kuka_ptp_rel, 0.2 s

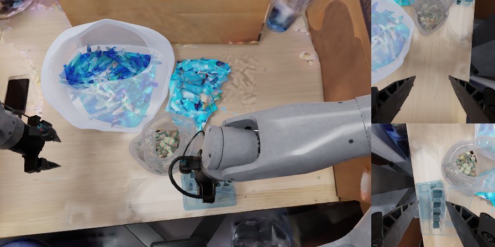R joints 23 -44 -46 -135 85 48 -4, 244 -85 159, 5 17 -98, 99 -15 2, 54. L joints -49 -45 88 -105 -59 3 -38, 349 293 163, 2 -23 -97, -100 -9 1, 70. Camera 94 -31 848, 41 -4 -91, -10 -99 0

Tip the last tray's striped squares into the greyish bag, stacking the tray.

R: PTP_REL {A1 -1.08, A2 -2.66, A3 0.16, A4 0.70, A5 1.36, A6 1.22, A7 -1.32}
R: GRIP(49.1)
L: GRIP(70.4)
